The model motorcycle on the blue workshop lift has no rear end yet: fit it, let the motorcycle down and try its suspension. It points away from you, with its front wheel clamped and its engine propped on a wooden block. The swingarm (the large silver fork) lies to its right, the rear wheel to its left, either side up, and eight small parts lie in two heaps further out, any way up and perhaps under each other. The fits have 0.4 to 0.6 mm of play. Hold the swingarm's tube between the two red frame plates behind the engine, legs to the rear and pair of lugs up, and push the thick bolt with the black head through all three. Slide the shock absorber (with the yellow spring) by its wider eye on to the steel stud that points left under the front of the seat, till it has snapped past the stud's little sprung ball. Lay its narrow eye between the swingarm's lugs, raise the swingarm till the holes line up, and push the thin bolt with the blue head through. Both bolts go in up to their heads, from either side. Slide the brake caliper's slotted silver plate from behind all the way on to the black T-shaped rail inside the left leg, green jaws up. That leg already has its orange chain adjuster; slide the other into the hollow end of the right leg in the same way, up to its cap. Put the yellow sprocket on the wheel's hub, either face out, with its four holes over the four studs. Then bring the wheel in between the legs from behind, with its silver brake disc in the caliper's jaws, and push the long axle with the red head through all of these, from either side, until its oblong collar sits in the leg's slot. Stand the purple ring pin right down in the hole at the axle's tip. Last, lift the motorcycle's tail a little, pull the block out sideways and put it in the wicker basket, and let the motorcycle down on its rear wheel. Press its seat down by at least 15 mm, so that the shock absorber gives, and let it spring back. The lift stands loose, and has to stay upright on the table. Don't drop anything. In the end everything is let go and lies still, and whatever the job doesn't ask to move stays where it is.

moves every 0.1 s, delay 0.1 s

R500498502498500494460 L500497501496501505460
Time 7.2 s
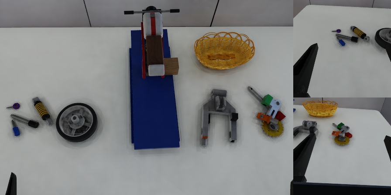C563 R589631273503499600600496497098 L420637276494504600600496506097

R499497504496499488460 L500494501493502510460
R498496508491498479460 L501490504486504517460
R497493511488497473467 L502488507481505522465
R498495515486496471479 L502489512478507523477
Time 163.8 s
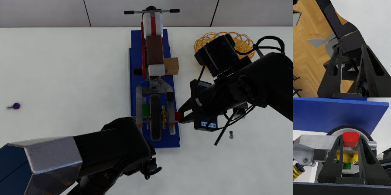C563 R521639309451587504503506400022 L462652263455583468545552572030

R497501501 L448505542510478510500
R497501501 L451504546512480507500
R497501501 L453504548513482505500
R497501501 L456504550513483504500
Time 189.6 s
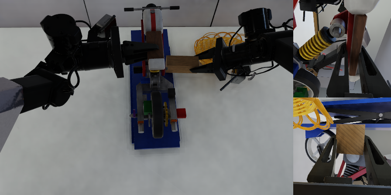C563 R534648353419556517478498402037 L508609335599501513500400509016

R521479504503510500490 L500501500503499500490
R526482509503512499490 L500501500503499500490
R523487508502510499490 L500501500503499500490
R527489511504506496490 L500501500503499500490
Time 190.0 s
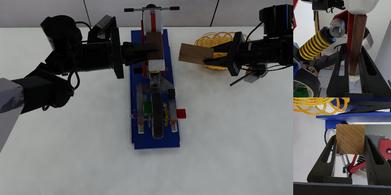C563 R543642356423556531463501407037 L508609335599501513500400508016

R529493515505503493490 L500501500503499500490
R529495517505503493490 L500501499503499500490
R529500519505500492490 L500501499504499500490
R526505518505497491490 L500501499503499500490
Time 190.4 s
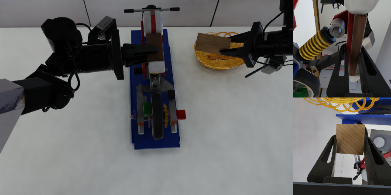C563 R554638361430560539460512409037 L508610335599501513500400506016

R522507518504497492490 L500500500503499500490
R517511515503497494490 L500500500503499500490
R513512512502497495490 L500500500
R510512510501497496490 L500500500
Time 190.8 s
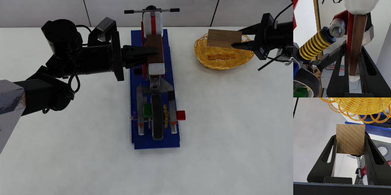C563 R562639367435564540467523409037 L508610334599501513500400505016

R508510509501497497490
R507509508501498497490
R506508507501499497490 L500500500
R505507505501498498490
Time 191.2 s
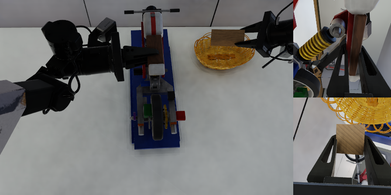C563 R565641370436566540471527408037 L508611334599501513501400504016

R503505503 L500501500503499500490
R501504502 L500501499504499500490
R499503501 L501502499504499500490
R499502500 L501502499503499499490
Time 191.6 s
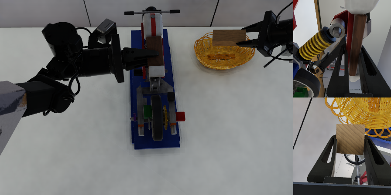C563 R566642371437567539473529408037 L508611333599501513501400502016

hold
R499502499
hold
hold
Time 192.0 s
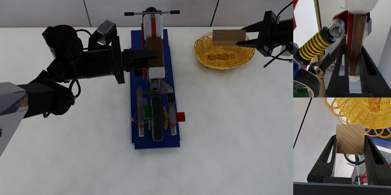C563 R566642371437567539473529408037 L508612333599500514500400501016

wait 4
L500498500
hold
hold
R497501500495502506490 L500499501502500500514
R493502499490503512490 L500499501502500500514
R493506499488504513490 L500498499502500500511
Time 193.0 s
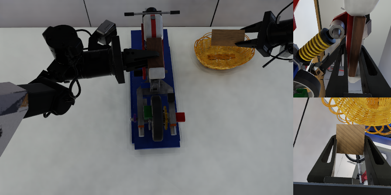C563 R564642371433564537471523407037 L508612334599500515500400500023

R495510500488504513490 L500501495
R496512500490503511490 L500502495
R498514500491502509490 L500501496
R499517500494501504490 L500501498
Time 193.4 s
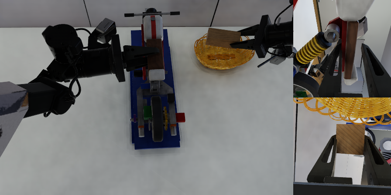C563 R562644370424557532464504407037 L508611334599500515500400499029

R500519500
R500517500
R500513499
R500509500
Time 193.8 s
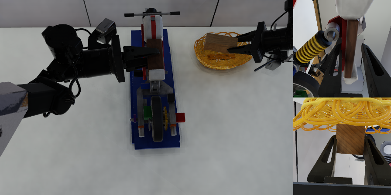C563 R562650370423557530464500407037 L508611334599500515500400499029

R500506500
R500505500
R500506500
R500508500
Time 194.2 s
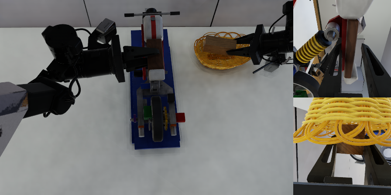C563 R562652370423557530464500407037 L508611334599500515500400499029

R500506500
R500503500
hold
hold
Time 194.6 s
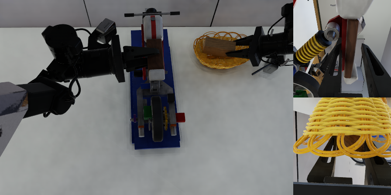C563 R562654370423557530463500407037 L508611334599500515500400499029

hold
R501501500500500500514 L500505499
R500501500500500501510 L500509498502501500500
R508492495501500500506 L500512497503500500500
R517484491 L501513498502500500500
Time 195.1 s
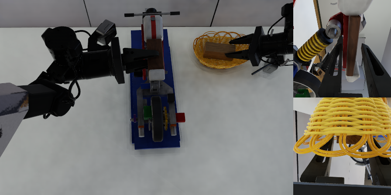C563 R562654370423556530464500407047 L508612333599499514499400496029

R517472487 L501512499501500501500
R513464486 L501510500502500501500
R506468488 L501507500
R504470489 L501509500
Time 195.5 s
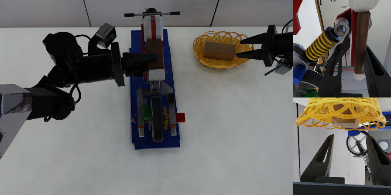C563 R567646365423557530463499407046 L508614332599498514500400492029

R504474489 L501510499500499501500
R504477490 L501511499
R504479492 L501511499
R503485495 L501511499
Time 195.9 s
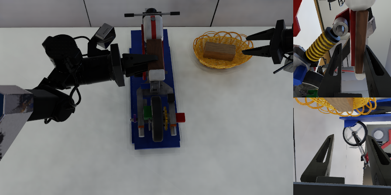C563 R567637361423557530463499407046 L507614332599497515499401489029

R502492498 L501513499499501501500
R501497500 L501516498500501501500
L502519498500501502500
L502520498
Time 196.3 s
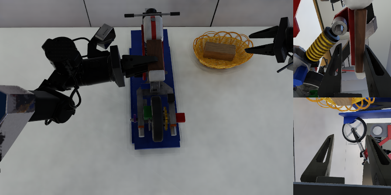C563 R568634360423557530463500407046 L507615332599496515498401485029

L501521498498500502500
L501522498499500502500
L502524498498500503500
L502524499497500503500
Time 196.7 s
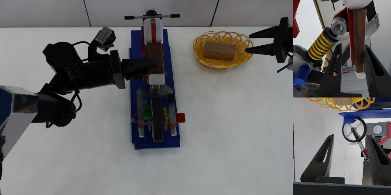C563 R568634360423556530463500407046 L507616331599495515498402480030

L502522499496501503500
L502521500495501503500
L502520500494501503500
L502520500494501503500
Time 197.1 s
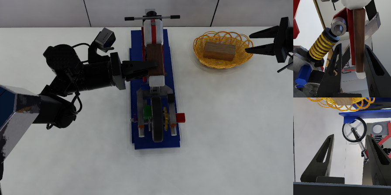C563 R568634360423556530463500407046 L507617330599494515497402478030

L502520500494501503500
L501520500494500503500
L501518501495500503500
L501517502495500503500
L501516502495500503500
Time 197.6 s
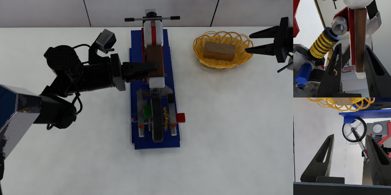C563 R568634360423556530463500407046 L507618330599495514498402478030

L501515502495499503500
L501514502495499503500
L501514502495499502500
L501514503495499502500
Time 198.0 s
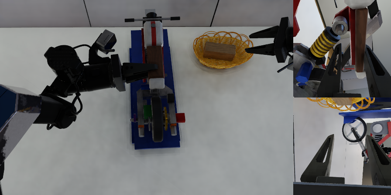C563 R568634360423556530463500407046 L507618330599495513498402479030

L501514503496499502500
L501514502496499502500
L501514502495499502500
L501514503495499502500
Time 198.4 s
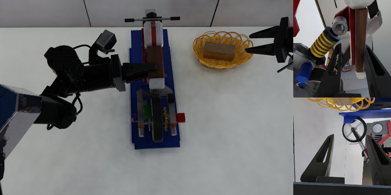C563 R568634360423556530463500407046 L507618330599495513498402478030

L501513503495499503500
L501513503495499503500
L501513503495499502500
L501513503496499502500
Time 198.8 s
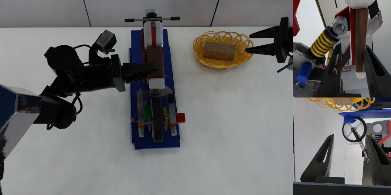C563 R568634360423556530463500407046 L507618330599495513498402479030

L501513503496499502500
L501516503496499502500
L500518504496499502500
L500518504495499502500
L500518504495499503500
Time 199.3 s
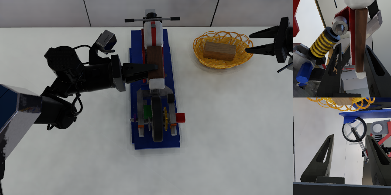C563 R568634360423556530463500407046 L508619330599495513498402478031

L500517504495499503500
L501517504494499503500
L501517504494499503500
L501517504494499503500
L500517504494499503500
L500517504494499503500
L501517504494499503500
L501517504494499502500
L501517504494499502500
L500517504495498503500
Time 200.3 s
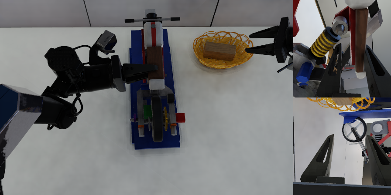C563 R568634360423556530463500407046 L508619329599495512497402478031

L500517505495498503500
L500517505494498503500
L500518505494498503500
L500519505494498503500
L500519505494498503500
L500519505494498503500
L501519505494498503500
L500519505494498503500
L500519505494498503500
L500518505494498503500
L501519505494498503500
L501519505494498503500
L500518505494498503500
L500518505494498503500
L500518505494498503500
L500519505494498503500
L500519505494498503500
L500519505494498503500
L500520505494498503500
L500520505494498503500
L500520505494498503500
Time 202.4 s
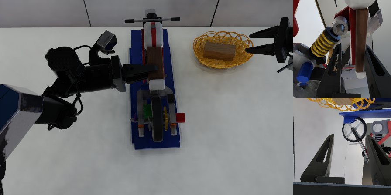C563 R568634360423556530463500407046 L508619329599494512497403478031

L501520505494498503500
L501520505494499503500
L500519505494498503500
L500519505494498503500
L501519505494498503500
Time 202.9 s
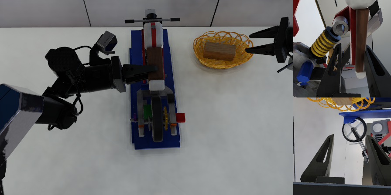C563 R568634360423556530463500407046 L508619329599494512497403478031

L500519506494498503500
L500519506494498503500
L501519505494498503500
L501519505494498503500
L500519505494498503500
L500519506494498503500
L500514506493498503500
L500508506491498502500
L501504507491498502500
L501501507492498502500
L500499507493498502500
